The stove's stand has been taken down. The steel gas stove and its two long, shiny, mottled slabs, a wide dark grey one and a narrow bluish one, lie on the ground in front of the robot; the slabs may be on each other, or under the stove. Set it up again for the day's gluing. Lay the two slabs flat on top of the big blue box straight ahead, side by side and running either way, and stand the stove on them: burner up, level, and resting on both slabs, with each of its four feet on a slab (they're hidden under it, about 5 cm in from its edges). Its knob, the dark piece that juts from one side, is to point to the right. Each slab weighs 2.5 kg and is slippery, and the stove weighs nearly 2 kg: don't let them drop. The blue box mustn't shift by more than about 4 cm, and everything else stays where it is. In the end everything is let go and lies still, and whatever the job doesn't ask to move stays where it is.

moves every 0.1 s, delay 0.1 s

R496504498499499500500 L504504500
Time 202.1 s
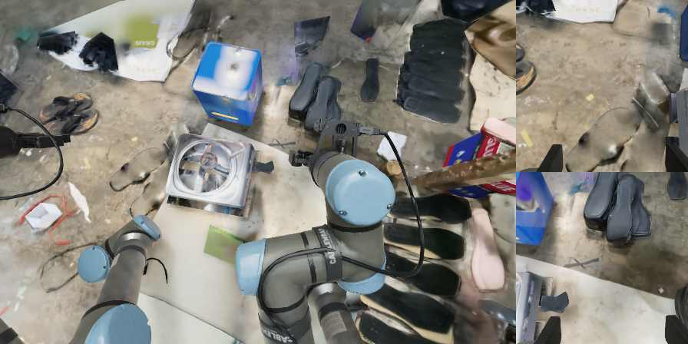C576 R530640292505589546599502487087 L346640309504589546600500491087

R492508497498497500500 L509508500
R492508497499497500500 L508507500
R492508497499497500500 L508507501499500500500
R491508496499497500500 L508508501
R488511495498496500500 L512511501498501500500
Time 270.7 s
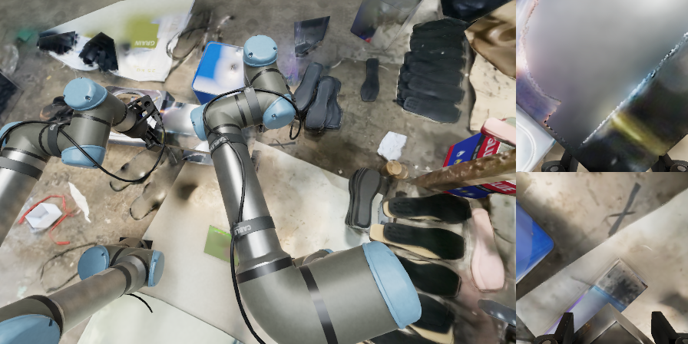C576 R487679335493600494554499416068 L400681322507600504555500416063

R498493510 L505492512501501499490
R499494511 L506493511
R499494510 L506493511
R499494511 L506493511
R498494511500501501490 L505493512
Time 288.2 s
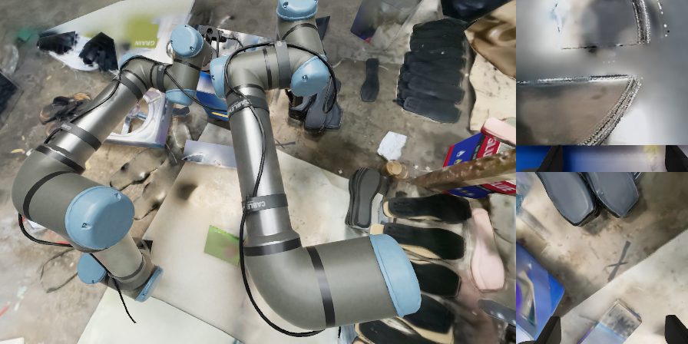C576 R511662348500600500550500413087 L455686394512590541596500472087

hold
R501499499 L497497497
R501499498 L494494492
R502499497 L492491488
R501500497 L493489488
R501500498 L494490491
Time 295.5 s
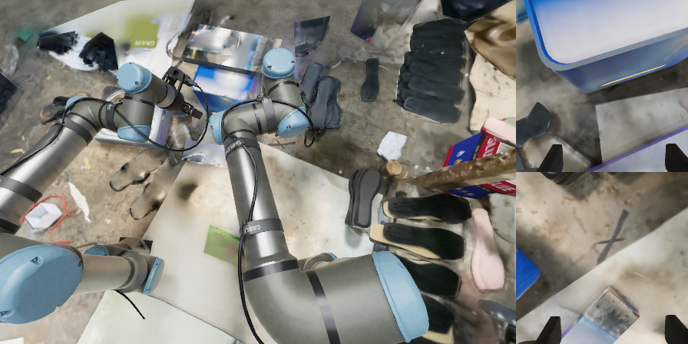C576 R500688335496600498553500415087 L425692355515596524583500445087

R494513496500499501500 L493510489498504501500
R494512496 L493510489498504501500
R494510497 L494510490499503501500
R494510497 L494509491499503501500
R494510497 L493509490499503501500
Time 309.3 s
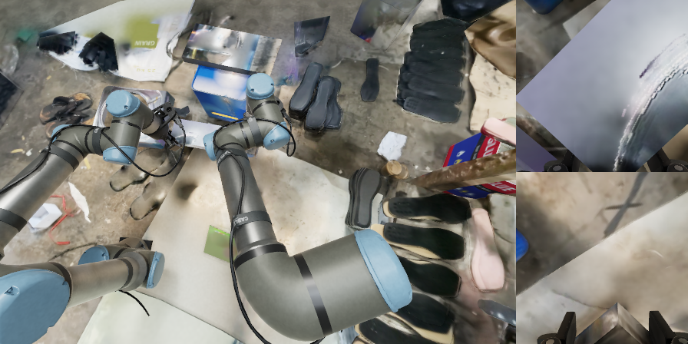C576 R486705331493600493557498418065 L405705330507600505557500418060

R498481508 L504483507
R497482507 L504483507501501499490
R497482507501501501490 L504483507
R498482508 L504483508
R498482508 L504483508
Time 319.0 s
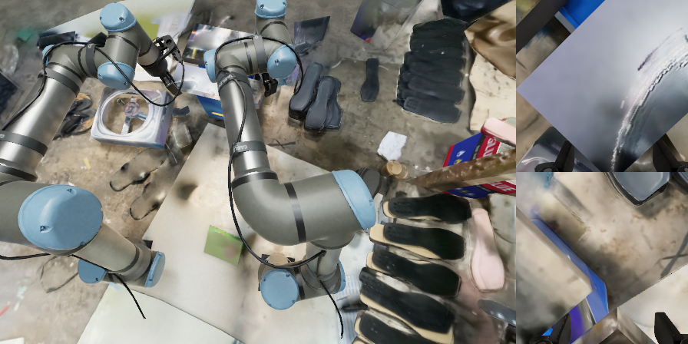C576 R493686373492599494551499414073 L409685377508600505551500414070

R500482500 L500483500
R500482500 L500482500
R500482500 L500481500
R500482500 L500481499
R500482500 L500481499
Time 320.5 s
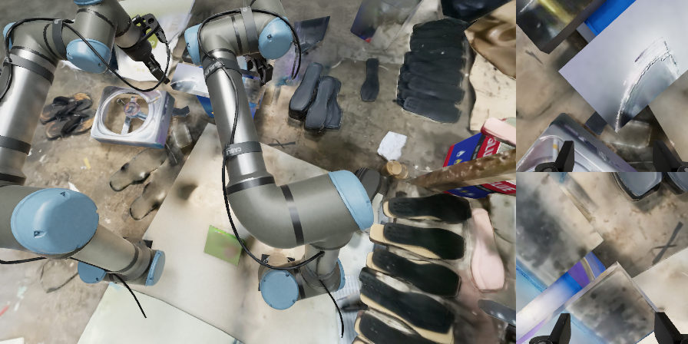C576 R488667371493600494556499417073 L405667377508599506554500416071

R484500496500494499514 L487498500501496500515
R484501496501494500500 L486499499501497500500
R484500496501494500500 L486498499501497499500
R484499496501493499500 L486499500501497499500
R485500496500494499500 L488499500501497499500
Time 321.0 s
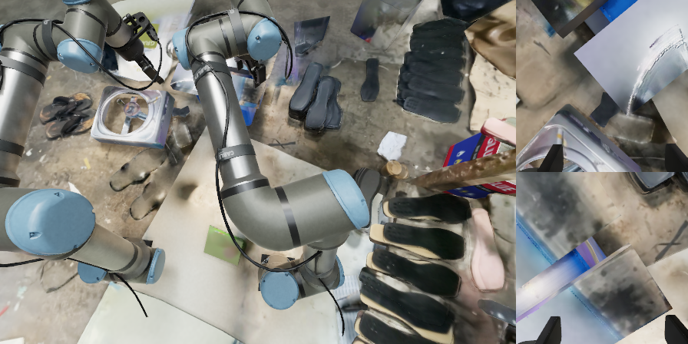C576 R480667370494600494565500424087 L398666377509599507559500419087

R485500495500494499500 L488499500501496500500
R485500495500494500500 L488499499500496499500
R484500495501493499500 L487499500501496499500
R484500496501493499500 L486499500501497499500
R484501496501494499500 L486499500501497500500
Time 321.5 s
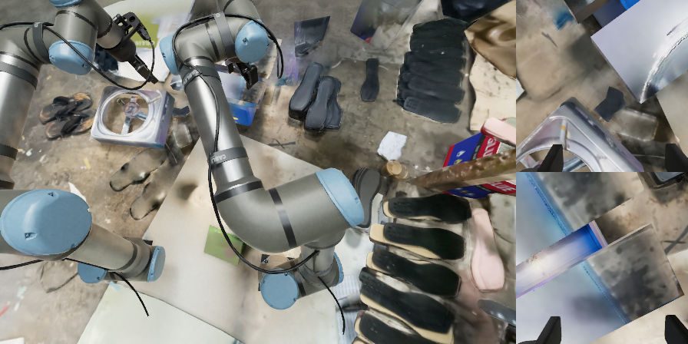C576 R473667367496600495572499431087 L392667378509599508564500423087

R484501496501494500500 L487500499500497500500
R485501496501494500500 L488500499501497500500
R485500496501494500500 L487499500501497499500
R484500496500494499500 L487499500501497499500
R484500495501494499500 L487499500501496499500
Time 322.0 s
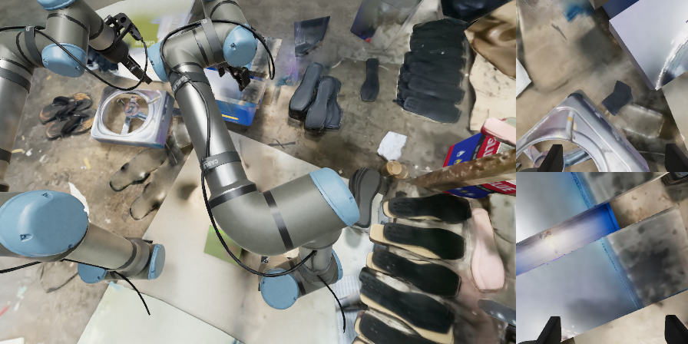C576 R466668366497600495578500438087 L386667378510599509567500426087

R484500495501493499500 L487500499501496500500
R484501496501494500500 L487499500501496500500
R484500496500494500500 L487500500500497499500
R485501496500494500500 L487499500501497499500
R484501496501493499500 L487500499501497499500
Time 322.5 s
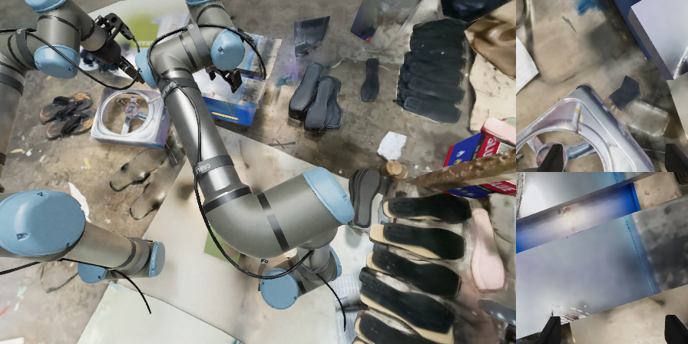C576 R459668364498600496584500445087 L381667378510599510571500430087

R484501496501494499500 L487499499501497500500
R484501496501494499500 L487500500501497500500
R484500496501494500500 L487499500501497500500
R484500496501493500500 L487500500501496499500
R484500496501493500500 L487499500501496499500
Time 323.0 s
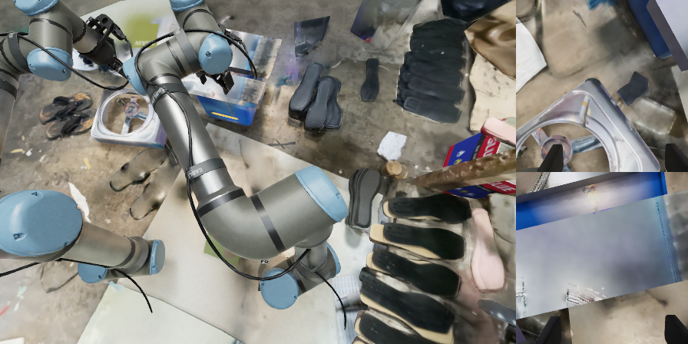C576 R452668362499600497589500454087 L375668378510599512574500433087

R485500496500494499500 L487500500501497499500
R484501496501494499500 L487499500501497500500
R484501496501494499500 L487500499500497500500
R484502496501494500500 L487499499501496500500
R484500496500494500500 L487500499501497500500
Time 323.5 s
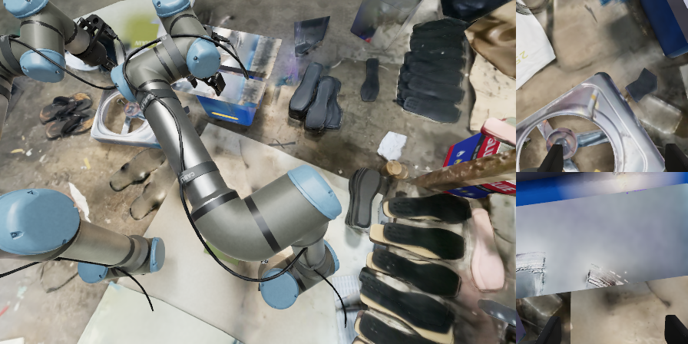C576 R445669360500600498593499463087 L369668378510599513578500437087

R484500496501494500500 L487499500501496499500
R483501495501493500500 L487500500501497499500
R485502496501494500500 L487500500501497499500
R485500496500494500500 L488500500501497500500
R485500496501494500500 L488499500501497500500
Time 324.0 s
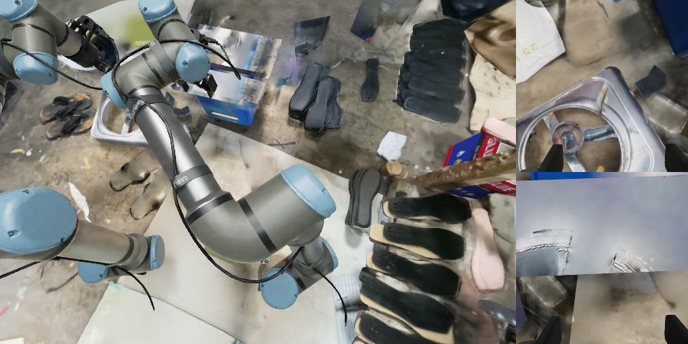C576 R439669358500600499596500471087 L363669378511598515580500441087

R483501496501493499500 L487499499501496500500
R483502496501494499500 L486499499501496500500
R484501496501494500500 L487500500501496499500
R484502496500494500500 L487500500501497499500
R484502496501494500500 L488500500501497499500
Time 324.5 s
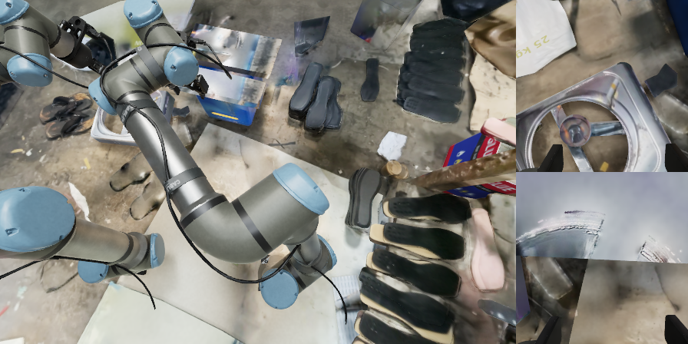C576 R431669356500600500598500481087 L357669379511598517584500446087

R484501496501494500500 L488500500500497500500
R485503496501494500500 L488501500501497500500
R484503496500493500500 L487502500501497500500
R484504496500493499500 L486503500501496500500
R483504497501494499500 L487501500501496500500
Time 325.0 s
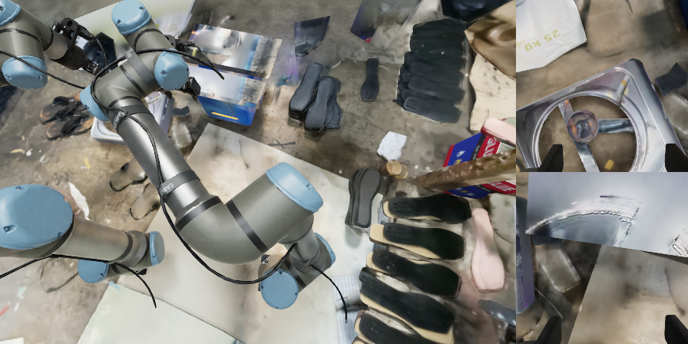C576 R424670354500600501600500491087 L351670379510598518586500450087

R484503496501494500500 L487502499501497500500
R484503497501494500500 L487502499501497500500
R485506496500494500500 L487503500501497499500
R484507496501494500500 L488503500501497499500
R484507496501494500500 L488504500501497499500
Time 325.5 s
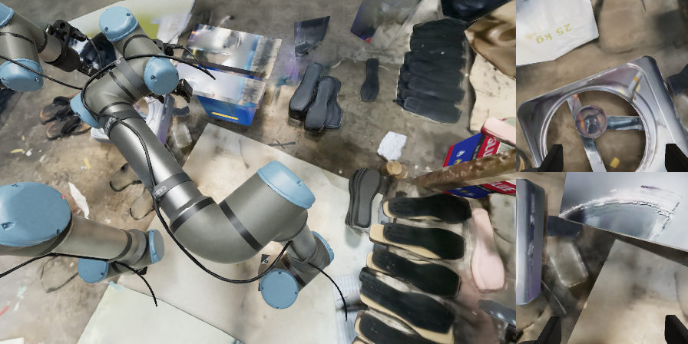C576 R417672352500600502600500500087 L345671379510598520589500454087

R485507496501494500500 L488505500500497500500
R485506497501494500500 L488505500500496500500
R484507497501494500500 L488506500500497500500
R484508496500494499500 L487506500501497500500
R489506497500496499500 L490505500
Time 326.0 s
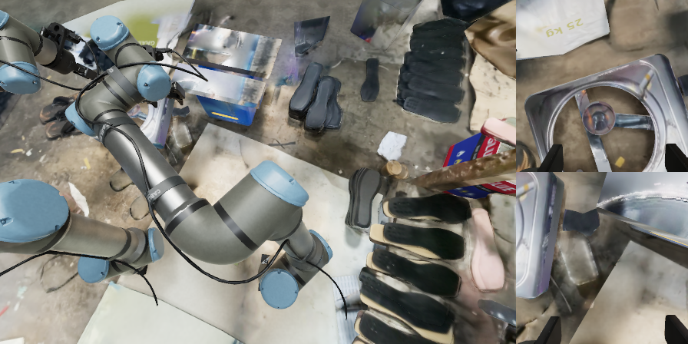C576 R410674350500600503600500510087 L339673379509597521591500459087

R489507497500496500500 L491506500501497500500
R488508497501495500500 L491507500
R486510496501494500500 L489509500501497499500
R486510496501494500500 L489509500500497499500
R486510497500495500500 L489509500500497500500
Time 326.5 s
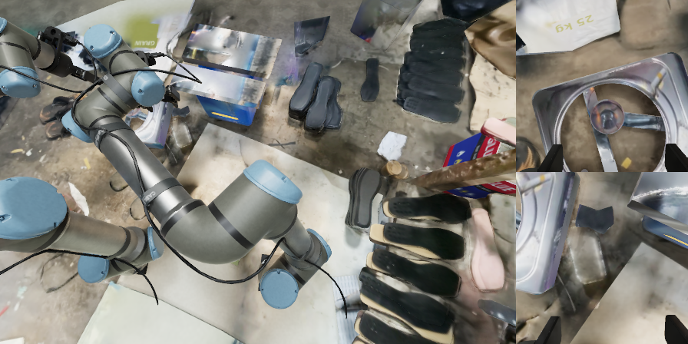C576 R405677349499600505599500517087 L335676379509597522593500462087

R486511496500495500500 L489509500500497500500
R486510496500495500500 L488509500501497500500
R488508497501495500500 L490509500
R488509497501495500500 L491509500501498500500
R488512497500495500500 L491510500500498500500
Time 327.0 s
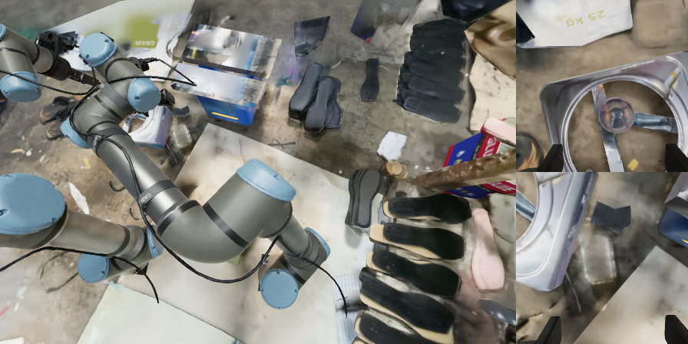C576 R399681348499600505597500525087 L330680379508597523594500466087

R487513497500495500500 L490512499500497500500
R487513497500495500500 L490512500500497499500
R487512497501496500500 L490512499501497499500
R488513496501496499500 L490511500
R488513497500495500500 L491511500500497500500
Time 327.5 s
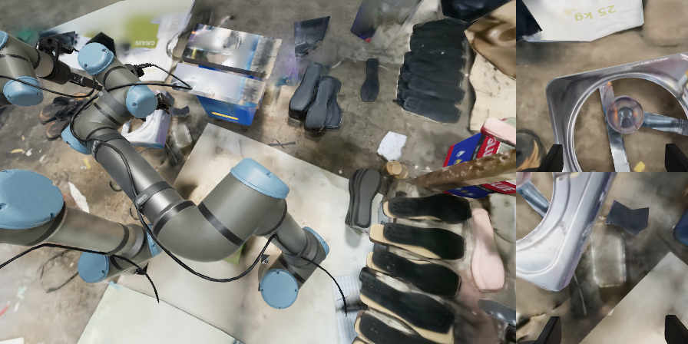C576 R394686346498600506595500531087 L325685379508597525595500470087

R490511497500495500500 L492509500
R490512497500496500500 L492511500500497500500
R490512497501496500500 L491512499
R489514497501496500500 L491513500501498500500
R489514497500496500500 L491512500501498500500
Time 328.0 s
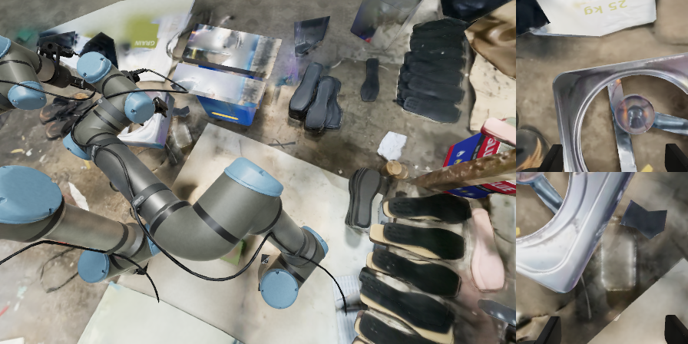C576 R389691345497600507592500538087 L321689379507597525596500473087

R488514497500496499500 L492513500
R489514497500495500500 L492513500500497500500
R488513497501495500500 L492513500
R491512497500496500500 L492511500500497500500
R490513497500497500500 L492511499
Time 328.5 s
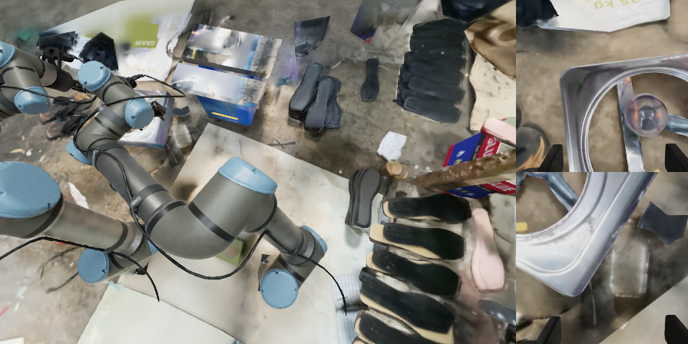C576 R384696343497600507590500544087 L318695380506596526597500476087

R490513498500497500500 L492512499501498500500
R488514497501496500500 L491513500501498500500
R489514497500495500500 L491513500501497499500
R489513497501495500500 L491512500
R489514497500496500500 L492513499500498500500
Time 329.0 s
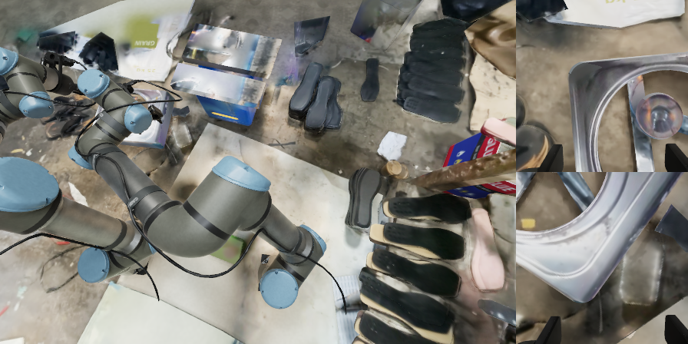C576 R380701343496600507587500549087 L314699380506596527598500479087

R489513497500496500500 L492512500500498500500
R491512497500497500500 L493511499
R491510497500497500500 L493509500500498500500
R492509498501497500500 L495509500
R493510498500497500500 L494509500500498500500
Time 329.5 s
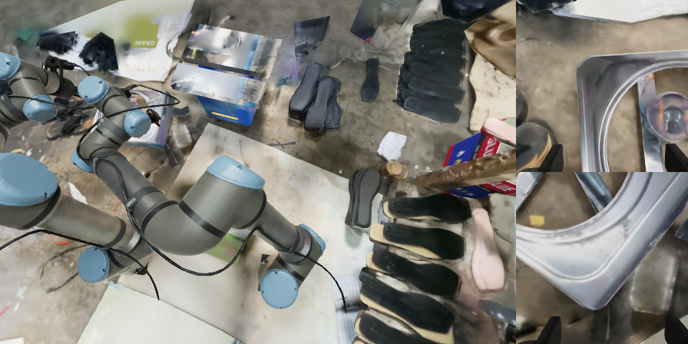C576 R376707341495600507584500554087 L310704380505596528598500482087

R493508499501497500500 L495508499
R494509498 L495507499
R494507498500498500500 L497506499501499500500
R495507498 L497506500
R495506498500498500500 L497506500
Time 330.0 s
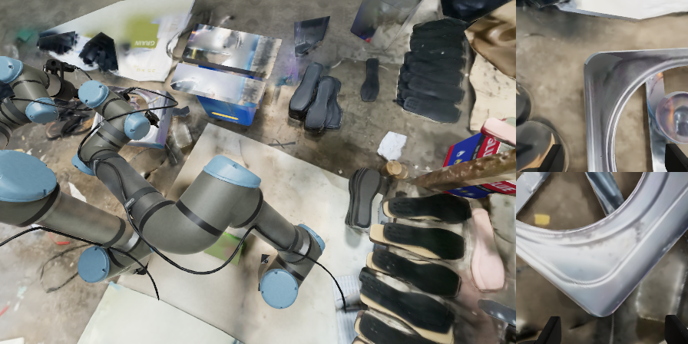C576 R373709341495600508583500556087 L308707380504596529599500484087

R496506499 L497505500
R496505499500498500500 L497504500500499500500
R497506499 L498504499
R497505499 L498504499
R497503499 L498503499
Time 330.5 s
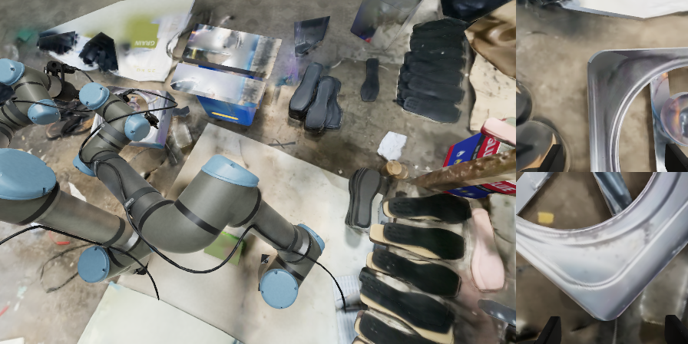C576 R372711340495600507581500558087 L307709380504596529599500485087

R497503499500499500500 L499503500
R497503499 L499503500
R497504499 L498503500500499500500
R497503499500499500500 L498502499
R497503499 L498502499
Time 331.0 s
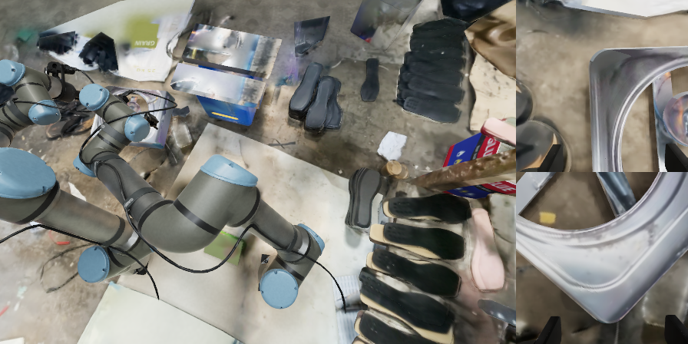C576 R371712340494600508581500559087 L306709380504596529599500486087

R497503499 L499503499
R497503499500499500500 L499503500
R497503499 L499503500
R497503500 L498503499
R497504499500499500500 L498503499
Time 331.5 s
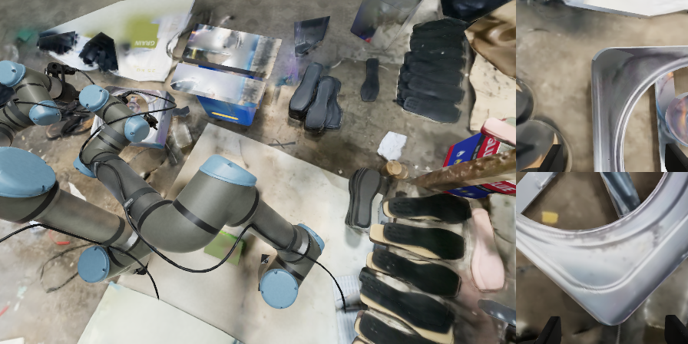C576 R370713340494600508580500560087 L306710380504596529599500486087

R497504499 L498503499500499500500
R497503499 L499503500
R498503499 L499502500
R499502499
hold
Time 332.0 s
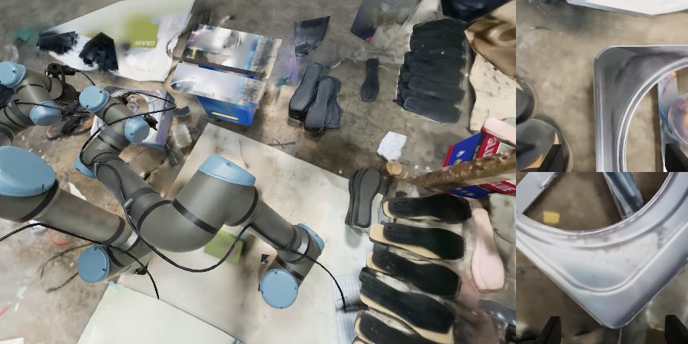C576 R370714340494600508580500560087 L305711380504596529599500487087

hold
R501505498500499500500 L502505497
R503510497 L503509495
R504515497 L504514495500499500500
R503514498 L503514497
R502515498500499500500 L502517497
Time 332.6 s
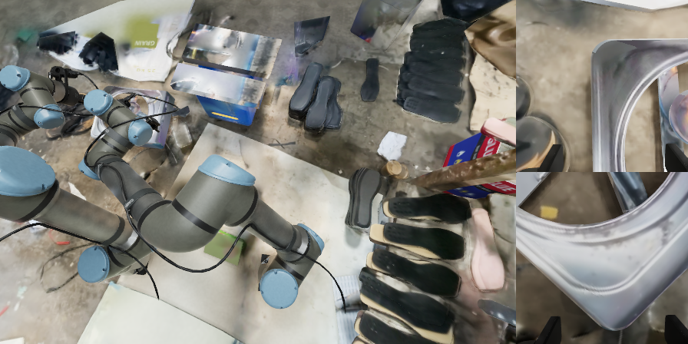C576 R371718339494600508579500561087 L306715379503596529599500488087

R502515498 L503515498
R501515499 L502515499
R500516499 L501515499
R500517499 L501517499
R501516499 L501516500
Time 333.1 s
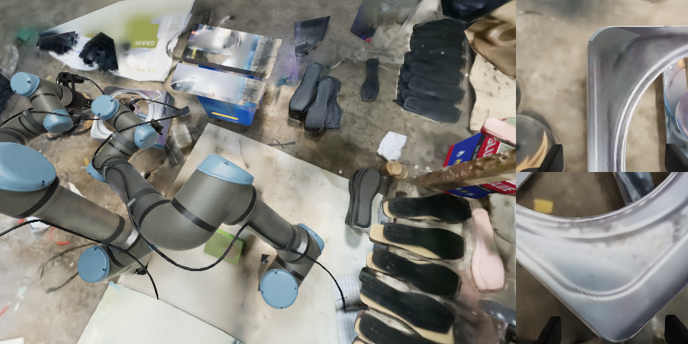C576 R371725338494600508579500562087 L306722378503596529599500488087

R501516500 L501516500
R501517500 L501516500
R500518500 L501517499
R501515500 L501516500
R501515500 L501515500
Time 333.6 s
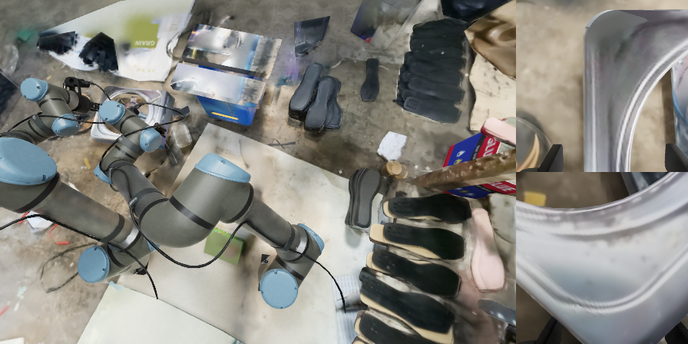C576 R371732338494600508579500562087 L306729378503596529599500488087

R501514500 L501514500
R501510500 L501505498500500500486
R501504500 L501497497500500500486
L501493497500500500474
L500494498500500500487
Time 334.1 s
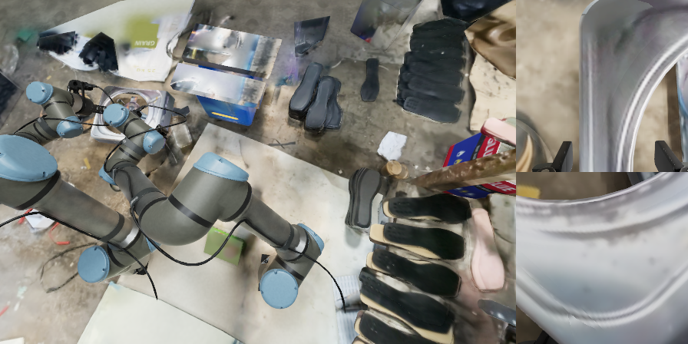C576 R371735338494600507579500562087 L307731378503596529599500488072

L500497499500500500479
L500497499500500500491
R500500500 L500497500500500500487
R499500501 L500497500500500500495
L500497500501500500490
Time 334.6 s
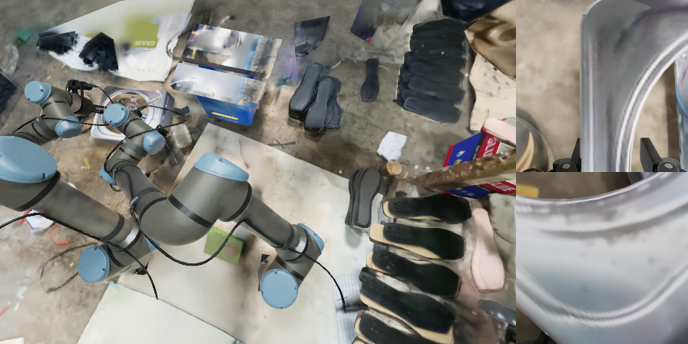C576 R371735338494600507579500562087 L306731377503596529599500488047

R499498501 L501496500501500500493
R499497501500500500494 L501495500501500500488
R499496501501500500494 L501494500500500500489
R498496501501500500489 L501493501500500500483
R499494500501500501494 L502492501500500499483
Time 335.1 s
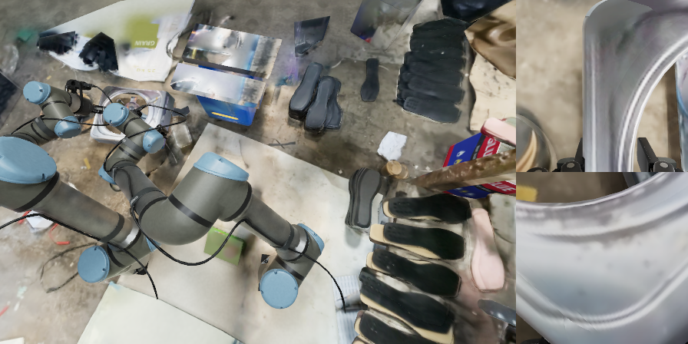C576 R372735338495600507579500561081 L306730377503596529599500488045

R497495502501500501489 L501492503501500500478
R498496501500500501491 L502494501501501499478
R497497502500500501485 L502495502501501500478
R497497503500500501486 L502496502
R497497503501500500481 L502497501
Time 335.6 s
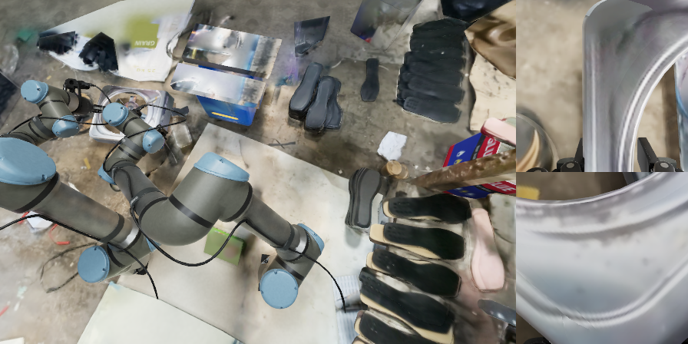C576 R371734338494600507579500561079 L306729377503596529599500488045

R497496503501500500481 L502497501
R497495503501500500476 L503497501
R497494502501500501476 L503497501
R497492502501500501471 L503497501
R497491502501500501471 L503497500
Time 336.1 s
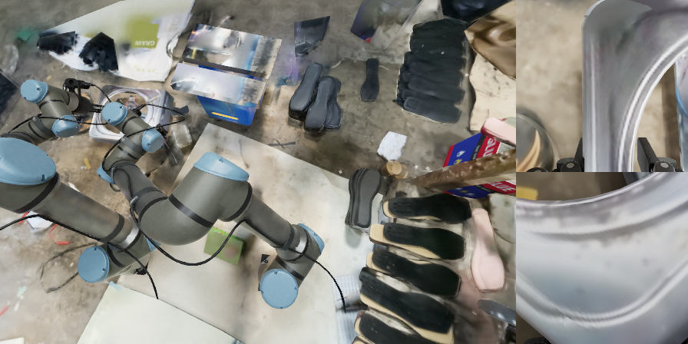C576 R371734339495600507579499561078 L306728377503596529599500488045

R497488502501500501469 L503495501
R496486502 L502492501
R496484502 L502490501
R496483502 L502488501
R497482502 L502488501
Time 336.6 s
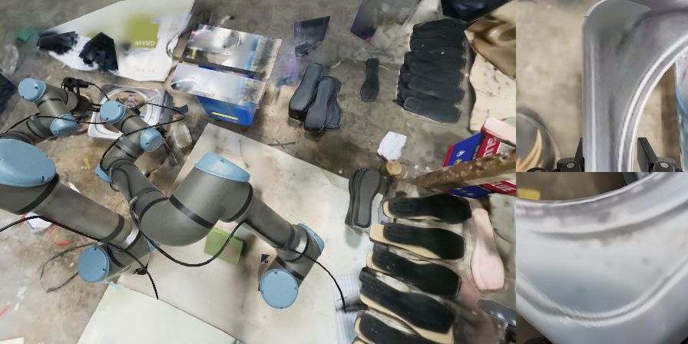C576 R372731339495600507579499561078 L306726377503596529599500488045

R496481502 L502488501
R496482502 L502489501
R496484502 L502490501
R497488502 L502493501
R496491503 L502496501
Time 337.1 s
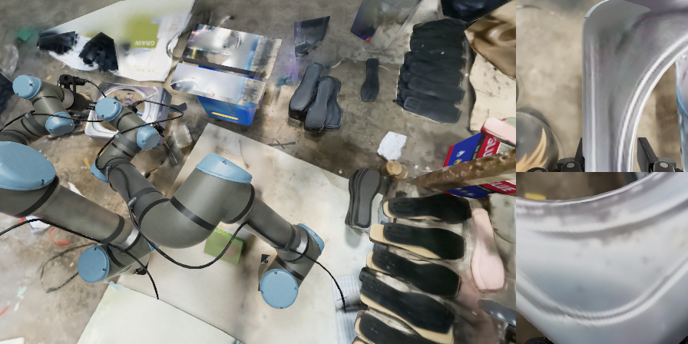C576 R372727339495600507579499561078 L306722377503596529599500488045

R496493502 L502497501
R497493502 L502498501
R497494502 L502498500
R497494502 L502498500
R497494502 L502498500
R497494502 L502498500
R497494502 L502498500
R497494502 L502498500
R497494502 L502498500
R497494502 L502498500
R497494502 L502498500
R496492502 L502496500
R496489502 L502493500
R496489502 L502493500
R496491502 L502495500
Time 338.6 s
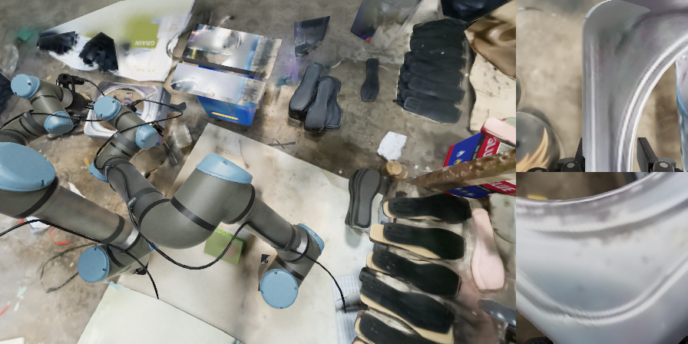C576 R372725339495600507579499561078 L306721377503596529599500488045

R496490502 L501494500
R496486502 L501490500
R496481502 L501486500
R496480502 L501484501
R495479502 L500483501
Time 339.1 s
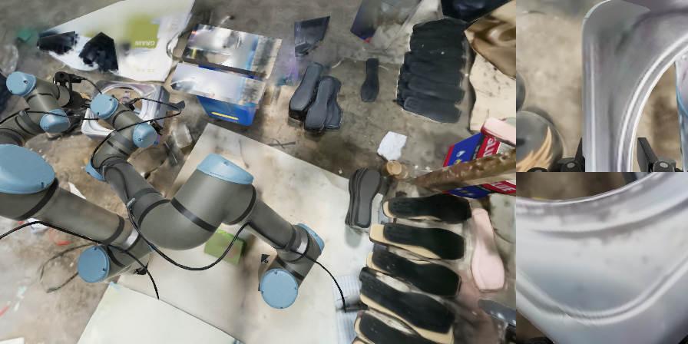C576 R371722339495600507579499562078 L305717377503596529599500488045

R495479502 L500483501
R495479502 L500483500
R495479501 L500483500
R495478501 L500482500
R496478501 L501482500
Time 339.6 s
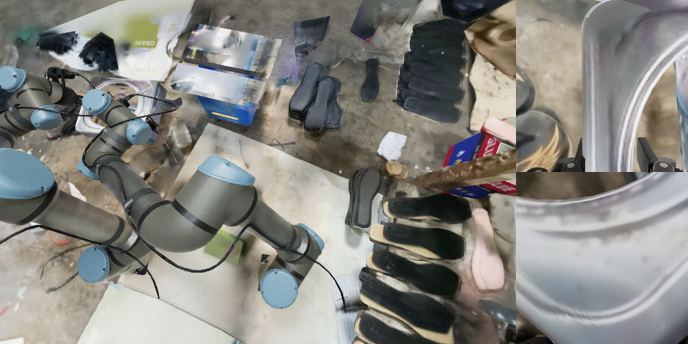C576 R370715338495600507579499561078 L305711377503596529599500488045

R496478502 L501482501
R495479502 L500483501
R495479502 L500483501
R495478501 L500483500
R496478501 L501482500
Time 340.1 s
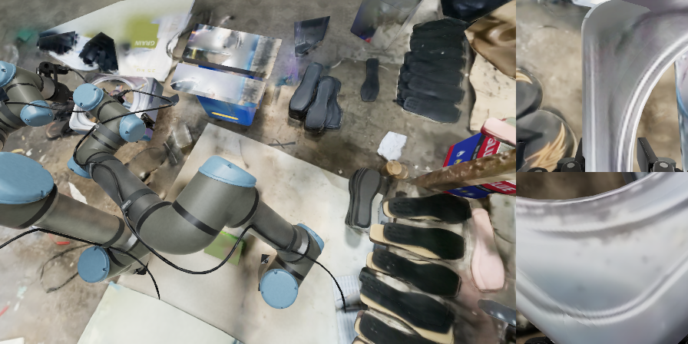C576 R370708338495600507579499561078 L304704377503596529599500488045

R496478501 L500483500
R496479502 L500483500
R496479502 L500483500
R496479502 L500482500
R496478501 L501482500
